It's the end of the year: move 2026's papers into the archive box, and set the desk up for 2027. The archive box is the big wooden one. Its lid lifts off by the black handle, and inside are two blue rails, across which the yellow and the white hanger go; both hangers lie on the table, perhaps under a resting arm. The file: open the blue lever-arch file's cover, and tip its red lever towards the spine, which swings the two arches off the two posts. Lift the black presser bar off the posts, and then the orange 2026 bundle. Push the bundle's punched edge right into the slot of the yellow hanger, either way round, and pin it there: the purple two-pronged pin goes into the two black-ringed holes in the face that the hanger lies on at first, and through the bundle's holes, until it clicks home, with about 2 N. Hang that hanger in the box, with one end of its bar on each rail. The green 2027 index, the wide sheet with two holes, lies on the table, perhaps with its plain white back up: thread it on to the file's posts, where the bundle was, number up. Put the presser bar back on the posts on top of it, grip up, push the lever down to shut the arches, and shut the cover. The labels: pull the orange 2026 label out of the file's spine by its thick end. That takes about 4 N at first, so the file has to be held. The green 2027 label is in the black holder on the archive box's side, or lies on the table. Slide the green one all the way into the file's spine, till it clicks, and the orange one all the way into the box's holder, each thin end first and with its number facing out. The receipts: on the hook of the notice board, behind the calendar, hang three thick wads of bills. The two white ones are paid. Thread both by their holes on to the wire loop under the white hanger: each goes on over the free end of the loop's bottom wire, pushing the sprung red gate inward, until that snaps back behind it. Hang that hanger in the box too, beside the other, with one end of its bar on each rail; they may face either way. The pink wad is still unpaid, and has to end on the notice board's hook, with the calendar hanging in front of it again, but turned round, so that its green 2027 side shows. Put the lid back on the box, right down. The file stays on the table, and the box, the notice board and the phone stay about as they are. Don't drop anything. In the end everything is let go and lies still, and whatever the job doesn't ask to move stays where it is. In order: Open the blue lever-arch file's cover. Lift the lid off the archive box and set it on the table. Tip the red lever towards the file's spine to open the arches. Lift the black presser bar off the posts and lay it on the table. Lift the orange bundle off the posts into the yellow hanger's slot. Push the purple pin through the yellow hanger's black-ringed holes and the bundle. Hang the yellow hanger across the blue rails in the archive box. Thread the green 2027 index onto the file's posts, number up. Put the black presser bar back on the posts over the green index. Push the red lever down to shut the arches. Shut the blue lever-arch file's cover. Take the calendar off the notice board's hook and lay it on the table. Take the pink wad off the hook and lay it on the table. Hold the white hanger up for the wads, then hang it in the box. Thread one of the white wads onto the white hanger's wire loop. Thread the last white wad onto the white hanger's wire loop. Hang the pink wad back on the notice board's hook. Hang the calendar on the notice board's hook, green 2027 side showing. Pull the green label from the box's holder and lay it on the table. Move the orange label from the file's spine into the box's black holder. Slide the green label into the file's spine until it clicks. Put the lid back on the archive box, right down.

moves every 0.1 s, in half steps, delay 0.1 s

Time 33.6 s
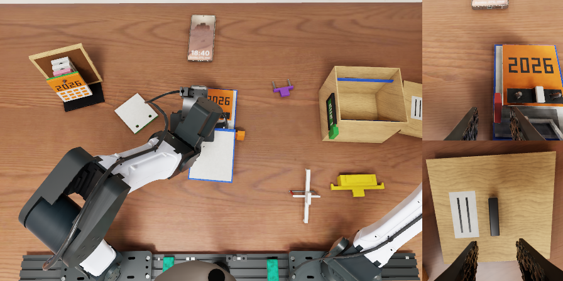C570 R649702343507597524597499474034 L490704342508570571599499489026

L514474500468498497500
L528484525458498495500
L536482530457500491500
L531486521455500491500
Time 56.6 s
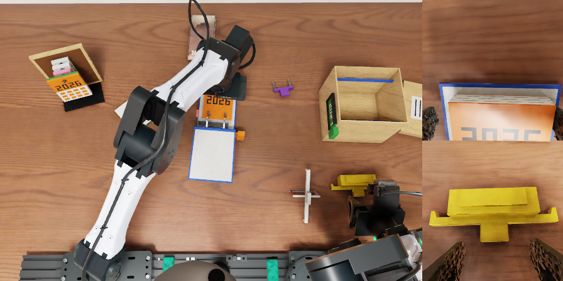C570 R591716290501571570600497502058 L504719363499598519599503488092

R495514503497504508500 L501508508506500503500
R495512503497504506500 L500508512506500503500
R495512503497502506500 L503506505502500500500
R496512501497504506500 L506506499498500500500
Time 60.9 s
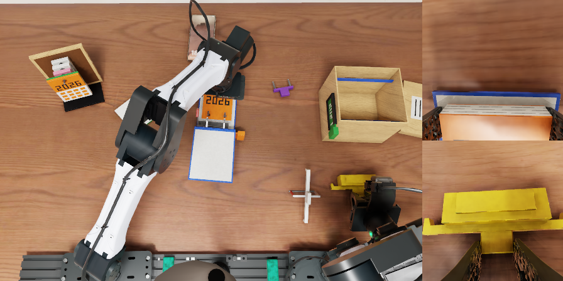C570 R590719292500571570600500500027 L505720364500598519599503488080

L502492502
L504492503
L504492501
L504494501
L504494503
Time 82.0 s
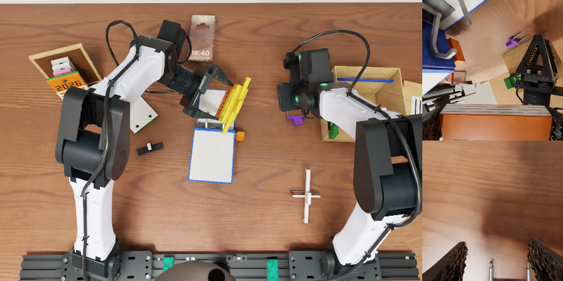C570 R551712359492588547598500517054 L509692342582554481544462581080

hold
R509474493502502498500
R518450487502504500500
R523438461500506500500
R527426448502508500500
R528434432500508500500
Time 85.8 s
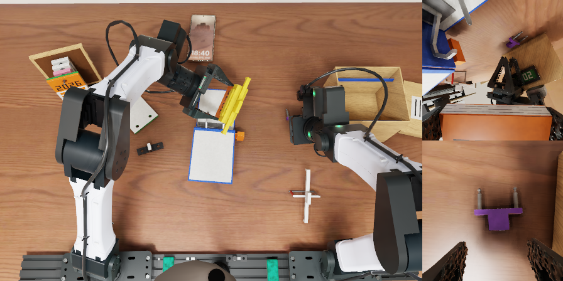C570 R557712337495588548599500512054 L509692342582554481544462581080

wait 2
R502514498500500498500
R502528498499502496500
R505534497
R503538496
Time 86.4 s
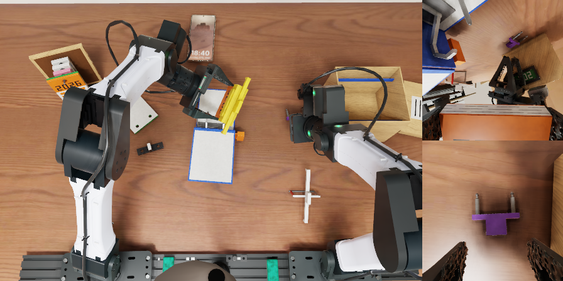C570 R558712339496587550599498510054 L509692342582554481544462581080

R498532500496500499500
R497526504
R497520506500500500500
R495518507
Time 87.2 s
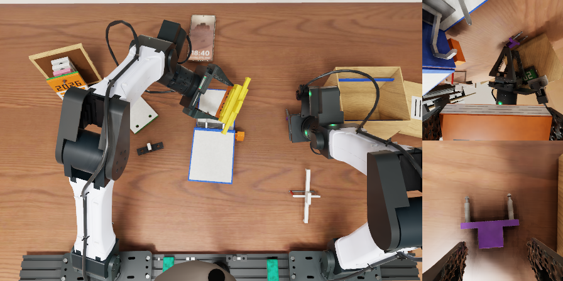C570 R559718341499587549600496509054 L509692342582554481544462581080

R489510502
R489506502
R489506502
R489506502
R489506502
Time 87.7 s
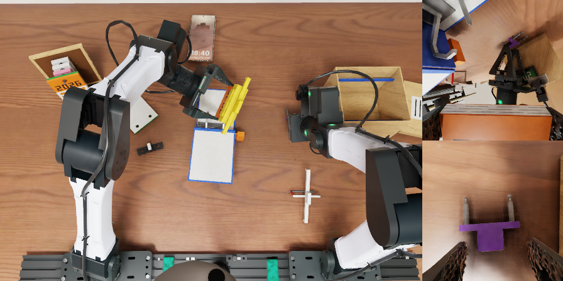C570 R559719341499587549600496509054 L509692342582554481544462581080

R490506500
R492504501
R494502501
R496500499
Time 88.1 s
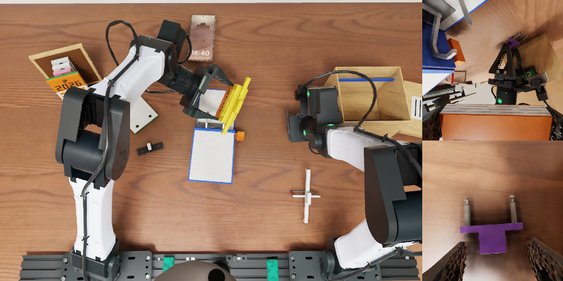C570 R559719341499587549600496509054 L509692342582554481544462581080

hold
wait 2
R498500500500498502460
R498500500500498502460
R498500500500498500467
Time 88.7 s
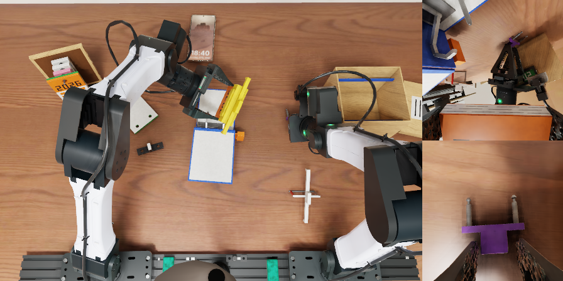C570 R558719341498587549600497509028 L509692342582554481544462581080

R500500500500500500478
R502500500500500500478
R502500500500500500478
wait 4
R501476504504500499490
R501454508506500499490
R507422509506502499490
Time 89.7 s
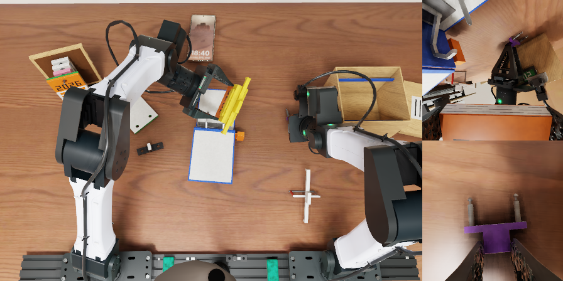C570 R558719341497588548599498510023 L509692342582554481544462581080

R512394512508502499490
R492414501516486501490
R468448483520468501490
R457474465520456499490
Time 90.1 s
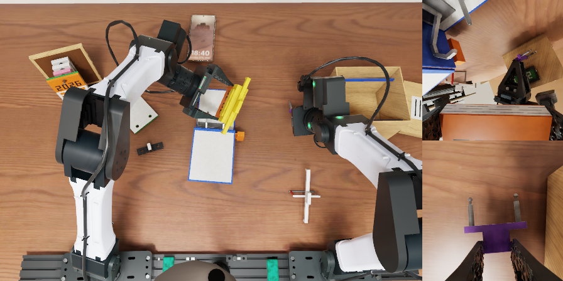C570 R557706342495585552599498513023 L509692342582554481544462581080

R458486450516450499490
R457478456521448497490
R456472460523448496490
R463472464523450496490
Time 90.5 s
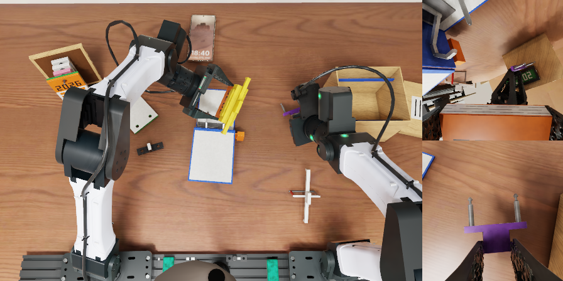C570 R552702338483578560594495533023 L509692342582554481544462581080

R469474465523454496490
R467474464523454496490
R466476462523452496490
R465474464523452496490
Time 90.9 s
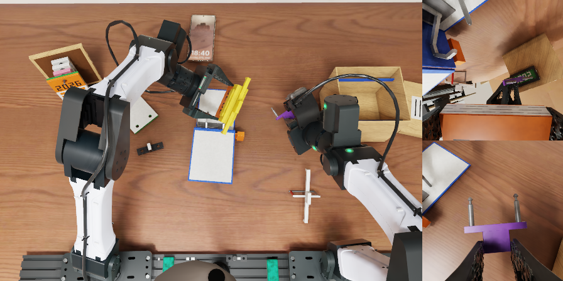C570 R546696335470571564584487553023 L509692342582554481544462581080

R463474464525452498490
R461474463525452498490
R462476459525452498490
R462478457523452498490
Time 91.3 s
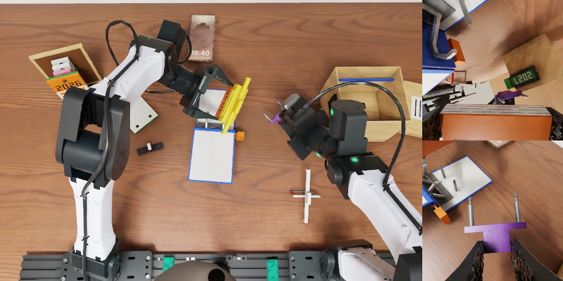C570 R540691332456562564569478569023 L509692342582554481544462581080

R463478455523452498490
R461466465527452498490
R462454471529452499490
R466466482520466499490
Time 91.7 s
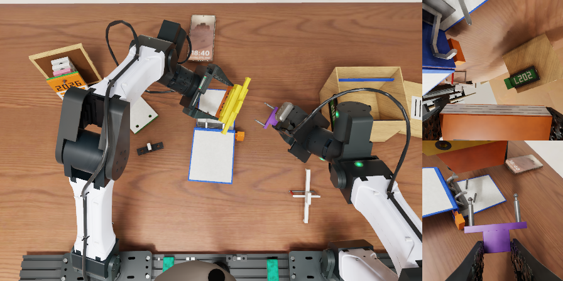C570 R535686328442555560552468579023 L509692342582554481544462581080

R472474495514480498490
R475480502508492499490
R475484504504496501490
R481486505
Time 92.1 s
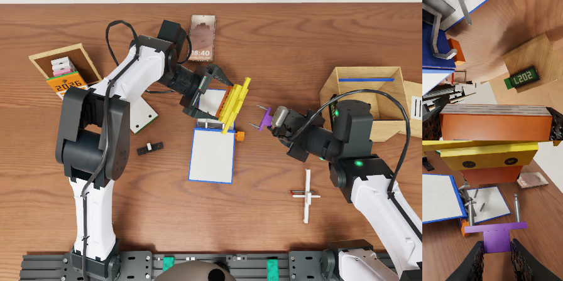C570 R531683327436551557543463582023 L509692342582554481544462581080

R485490508
R485496506
R483498505
R489500504
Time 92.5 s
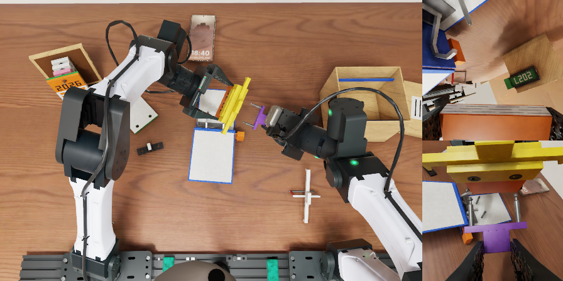C570 R528681327435551557542462582023 L509692342582554481544462581080

R497500506
R501500504
R499498504
R499498504
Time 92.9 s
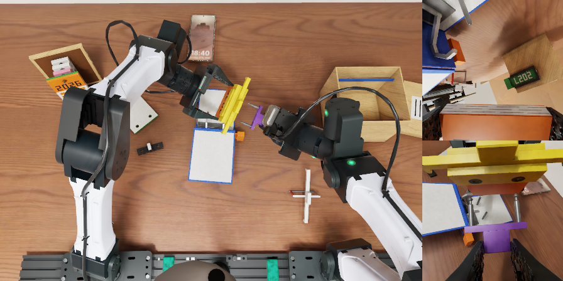C570 R527682328435551557542462582023 L509692342582554481544462581080

R499496504
hold
hold
hold
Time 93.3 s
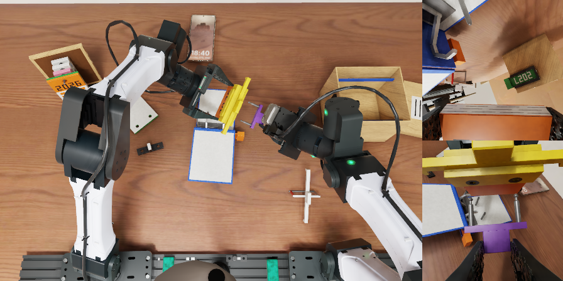C570 R527681328436551558543462582023 L509692342582554481544462581080

hold
hold
R495502503
R489502504498500502490
R491502507
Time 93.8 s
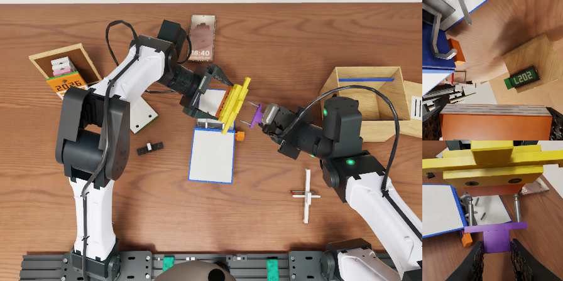C570 R526681328436551557543462582023 L509692342582554481544462581080

R490500509499502504490
R492498513
R493502507
R497502504
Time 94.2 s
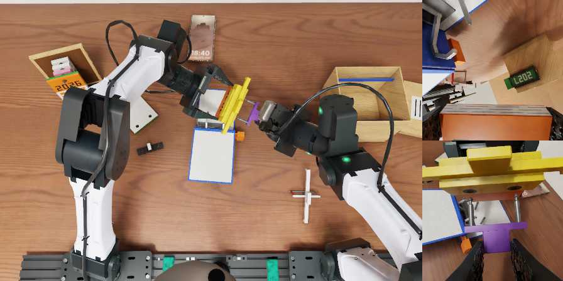C570 R524681330435550557544463582023 L509692342582554481544462581080

hold
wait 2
R498500502
R496500501
R494498501
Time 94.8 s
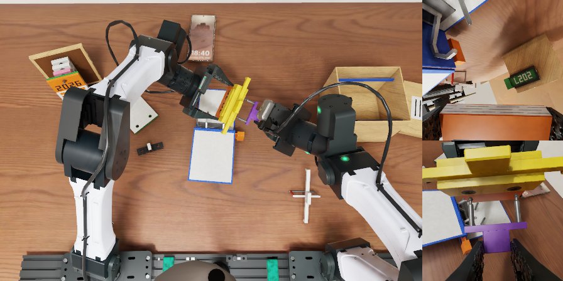C570 R524681330436550558545464582023 L509692342582554481544462581080

R494498501
R493496503
R493498503
R493496505
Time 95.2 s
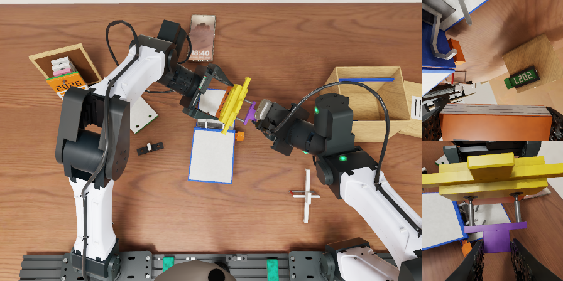C570 R523681330435550557544464582023 L509692342582554481544462581080

R493496505
R495496503
hold
hold
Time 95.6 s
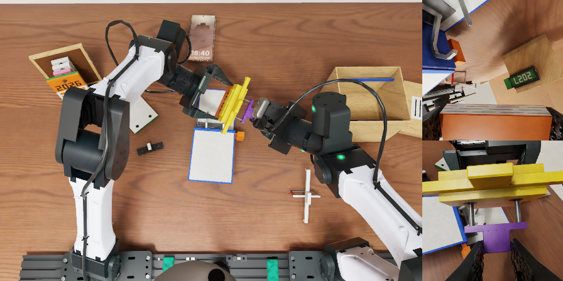C570 R522680331435550558544464582023 L509692343582554481544462581080

hold
hold
R489496502
R479492505
R483494505
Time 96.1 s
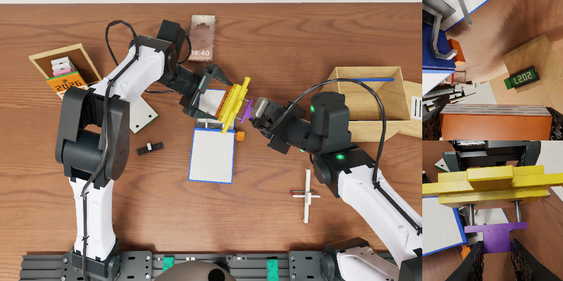C570 R521680331435550557544463582023 L509692343582554481544462581080

R485494508
R485494506
R483492505
R489496504
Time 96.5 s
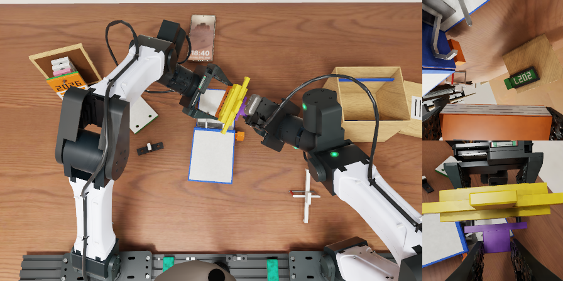C570 R518679332436550558544463582023 L509692343582555481544462581080

R487494504
R485492506 L504498499
R485492506 L502498498
R483490505
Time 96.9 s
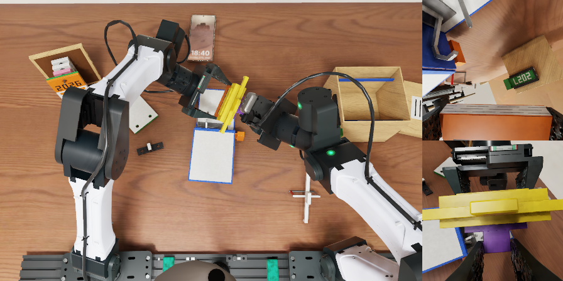C570 R516678333436551558545463581023 L508692343582555481544462582080

R485490504 L505498497
R489490502 L507498495
R490490500 L507498495
R490490500 L507498493
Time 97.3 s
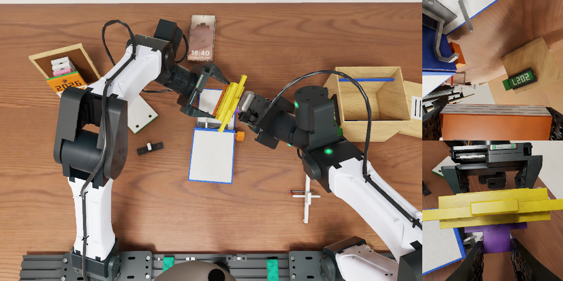C570 R515678333437551558545462581023 L507692344582555482543462582080

R490490500 L507498495
R490490500 L507498495
R490490500 L507498495
R490490500 L507498495
R496494501499500504518 L507498495
R500496502500500502518 L507498495
R502498502500500500515 L507498495
R504504499 L498498502
R504502499 L498498502
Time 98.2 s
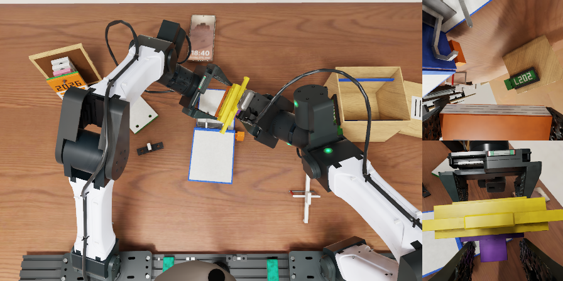C570 R515678334437551559545463581040 L509692343581555481544462581080

R504502499
R504502499
R504502499
R504502499
R504502499
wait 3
L496502501
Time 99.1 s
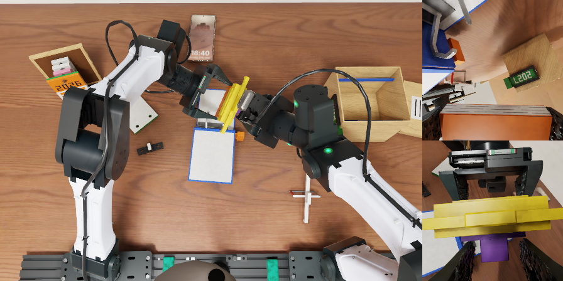C570 R515678334437551558545463581040 L509692342582554481544462581080

L496502501
hold
hold
R509500483498498502500
R518500466495498503500
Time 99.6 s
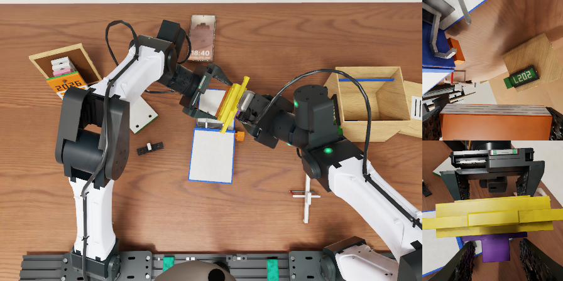C570 R515678333437552558544463582040 L509692342582554481544462581080

R522494463
R522496463
R533492457
R545486449
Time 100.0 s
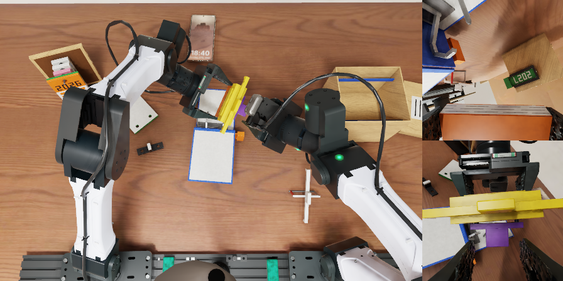C570 R518675329436551557545464582040 L509692342582554481544462581080

R536474463498512510500
R521470481499524518500
R516480488492536525500
R525484494485544528500
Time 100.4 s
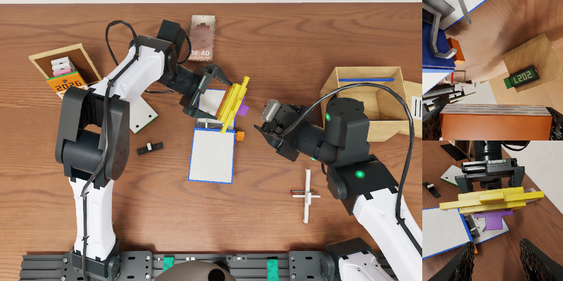C570 R524668324437546562551465579040 L509692342582554481544462581080

R527488496483548530500
R529492497481550529500
R529484499483550532500
R532472503487552532500
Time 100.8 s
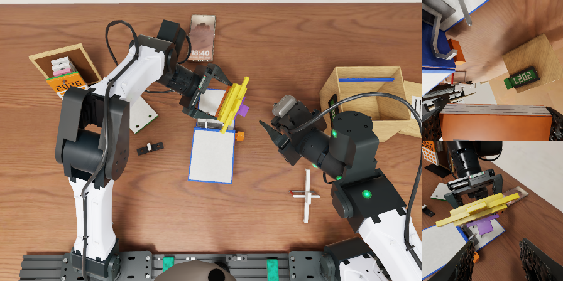C570 R527661323443540572569476568040 L509692343582554481544462581080

R532466505489554533500
R533456508491554533500
R537454510493552531500 L520476501505500497490
R539450510497550532500 L540454501509500493490
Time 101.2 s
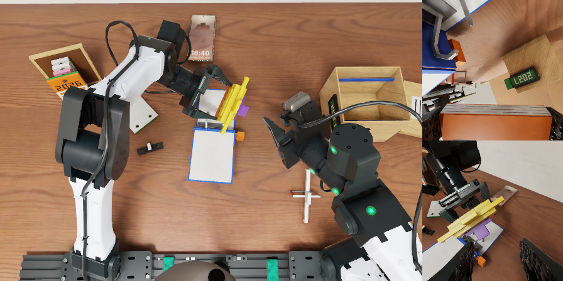C570 R529656322453536581584490553040 L509692342582554481544463582080

R533462508497544528500 L548442502511500494490
R532468505496542526500 L560426504515498492490
R532468505496540524500 L564418517517494493490
R532462505498540524500 L567412523519490493490
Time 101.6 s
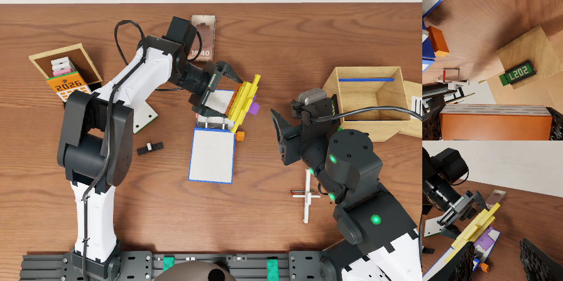C570 R532651322464534587593502538040 L516687343583553483543458580080

R528468505501532518500 L547428520513490494490
R526472504501532518500 L547422520513490492490
R526476504499532518500 L553416525516492490490
R524472504497534520500 L564404527520492489490
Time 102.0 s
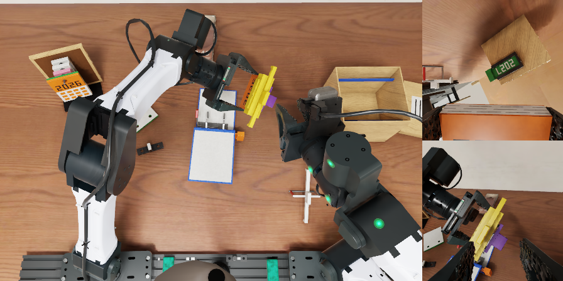C570 R534648322472533590596510526040 L523681345584552489539453579080

R523474506499530516500 L558410520518494489490
R526470504501534518500 L559416522516494488490
R528472503499538520500 L562416529516494488490
R526470502498536522500 L564418531516494486490
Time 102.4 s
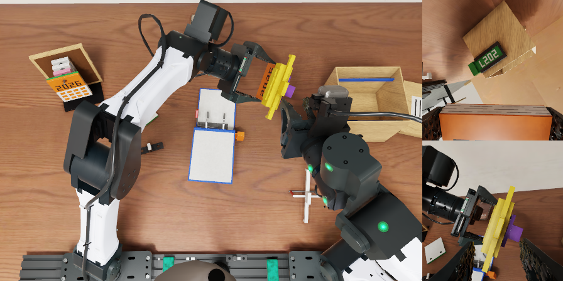C570 R536644321480532593597518514040 L532672347587549494535447577080

R532462501500542526500 L545448524512496490490
R535458500499548528500 L524484516503496496490
R532462505502540525500 L512500516
R529470511507532521500 L512498516
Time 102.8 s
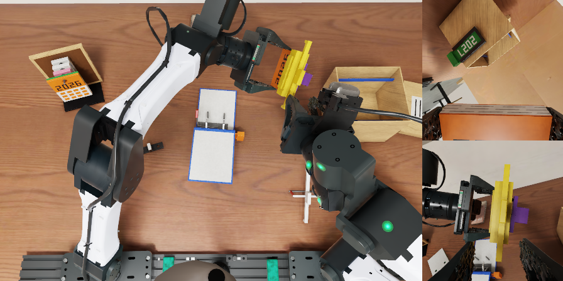C570 R538640321491534593596528499040 L538663348589545497532442575080

R521496510505518509500 L512498516
R513508510502510500500 L512498516
R510510516500508498500 L510498512
R509514520500506498500 L507496507
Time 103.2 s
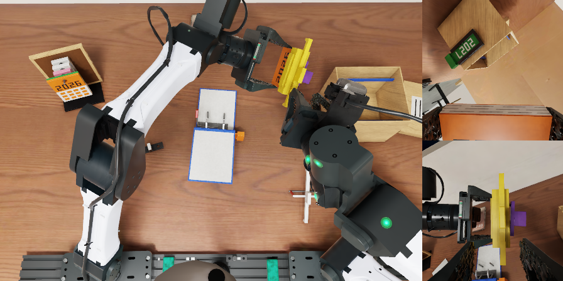C570 R539638322495533594594533493040 L538664350589545498531442575080

R507514519 L504494503
R507516519499504496500 L504496501
R507520517497506493500
R509520520497506491500
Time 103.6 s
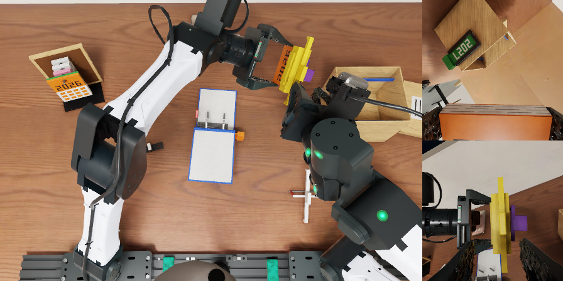C570 R540638325497532595594533492040 L539663351589545499531441575080

R510516516499506494500
R509514510499506494500
R505514505
R506512503
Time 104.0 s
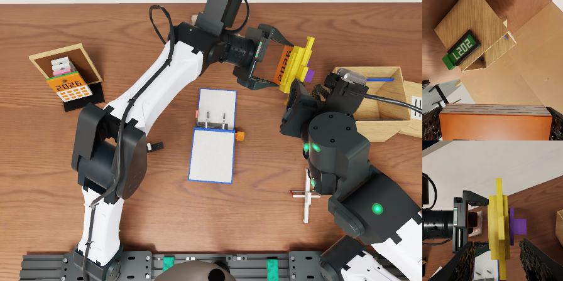C570 R541639326498533594594532491040 L539663351589545499531441575080

R508512503
R508512503
R508512503
R508512501
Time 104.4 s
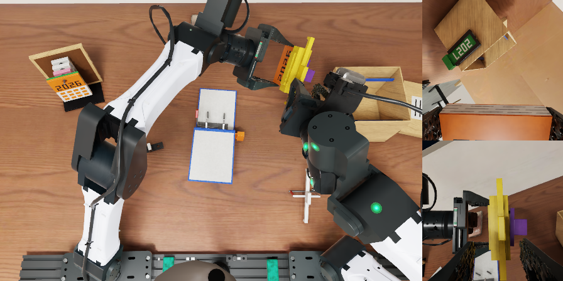C570 R541639327499533594594531490040 L539663351589545499531441575080

R506508501
R504504501
hold
hold
